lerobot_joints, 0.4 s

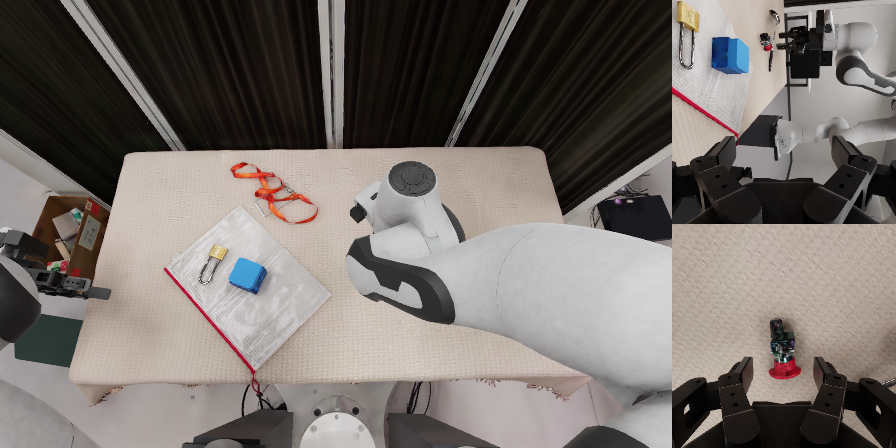R joints 11 13 8 -139 -3 151 -64, 464 -81 81, -1 1 -100, 66 -76 -1, 55. L joints 27 38 32 -103 -42 56 35, 334 475 200, -8 -98 -20, -3 -20 98, 85. Camera 196 19 867, 39 1 -92, 2 -100 -1
{"right_j1.pos": 11.1, "right_j2.pos": 12.9, "right_j3.pos": 8.3, "right_j4.pos": -138.5, "right_j5.pos": -3.3, "right_j6.pos": 151.1, "right_j7.pos": -63.8, "right_grip.pos": 64, "left_j1.pos": 27.3, "left_j2.pos": 38.4, "left_j3.pos": 32.3, "left_j4.pos": -102.9, "left_j5.pos": -42.0, "left_j6.pos": 56.3, "left_j7.pos": 34.8, "left_grip.pos": 100}

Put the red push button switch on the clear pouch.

{"right_j1.pos": 12.2, "right_j2.pos": 17.5, "right_j3.pos": 7.3, "right_j4.pos": -137.1, "right_j5.pos": -5.1, "right_j6.pos": 154.3, "right_j7.pos": -63.2, "right_grip.pos": 68, "left_j1.pos": 27.3, "left_j2.pos": 38.4, "left_j3.pos": 32.3, "left_j4.pos": -102.9, "left_j5.pos": -42.0, "left_j6.pos": 56.3, "left_j7.pos": 34.8, "left_grip.pos": 100}
